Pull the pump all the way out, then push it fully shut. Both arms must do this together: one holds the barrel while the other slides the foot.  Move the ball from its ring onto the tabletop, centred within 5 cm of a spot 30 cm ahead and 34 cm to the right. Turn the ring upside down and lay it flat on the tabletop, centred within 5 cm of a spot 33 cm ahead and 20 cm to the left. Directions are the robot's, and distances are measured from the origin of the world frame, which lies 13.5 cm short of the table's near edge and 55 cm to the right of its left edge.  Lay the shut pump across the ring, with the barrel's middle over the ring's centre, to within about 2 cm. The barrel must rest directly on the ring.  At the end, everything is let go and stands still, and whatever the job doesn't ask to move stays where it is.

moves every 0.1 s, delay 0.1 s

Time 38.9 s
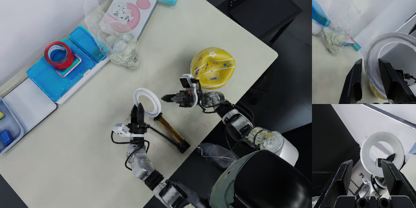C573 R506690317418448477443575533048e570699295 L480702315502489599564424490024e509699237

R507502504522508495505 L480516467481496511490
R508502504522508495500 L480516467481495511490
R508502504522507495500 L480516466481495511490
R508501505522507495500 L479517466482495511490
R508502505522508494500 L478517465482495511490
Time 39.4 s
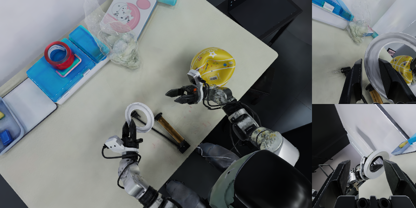C573 R509690318411464471454564562054e576700295 L472709301496517598576437514024e506700226

R508502505522508495500 L478518465481495511490
R508501506522508495505 L478518464481495511490
R508501506522508495505 L477518463481494511490
R509502506522509495505 L476518462481494511490
R509502506522509495500 L475517462481494511490
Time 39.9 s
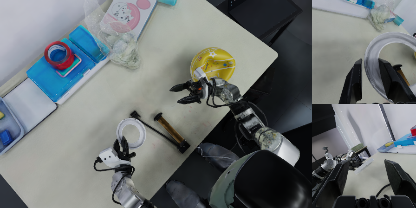C573 R512691320406481471466543583059e581700295 L463716287486542590584458534024e503698217

R509501507522508495500 L475517461480494511490
R509500507522508495500 L475518460480494512490
R510501507522508495500 L475518460480493512490
R510501507522509495500 L474517460481493512490
R510501508522509495506 L476522464485494510490
